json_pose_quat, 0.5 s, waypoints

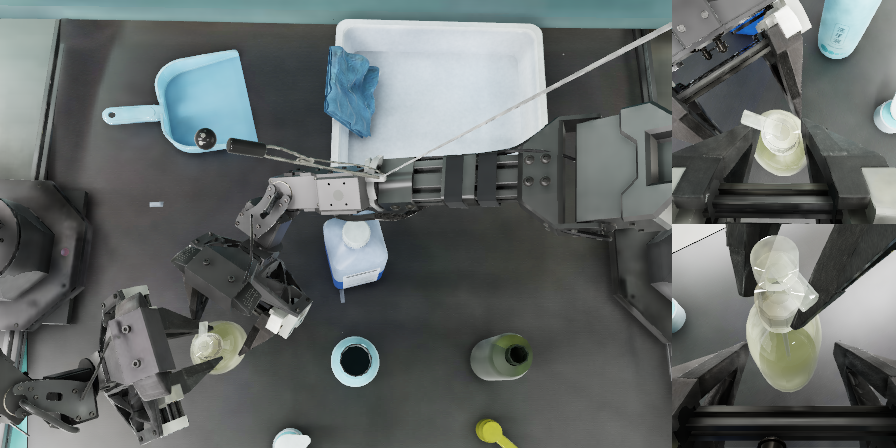R -100 151 72, -68 43 -60, 54 84 -1, 64. L -121 155 123, 28 -66 -70, -93 -38 -1, 30. Camera -160 5 803, 26 1 -97, 2 -100 -1
{"right": {"position": [-0.100, 0.151, 0.072], "rotation": [0.433, -0.253, -0.856, -0.120], "gripper": 0.064}, "left": {"position": [-0.121, 0.155, 0.123], "rotation": [0.212, 0.763, -0.516, 0.326], "gripper": 0.030}}

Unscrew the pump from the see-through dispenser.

{"right": {"position": [-0.113, 0.158, 0.066], "rotation": [0.434, -0.251, -0.856, -0.120], "gripper": 0.065}, "left": {"position": [-0.123, 0.158, 0.120], "rotation": [0.209, 0.763, -0.521, 0.319], "gripper": 0.014}}
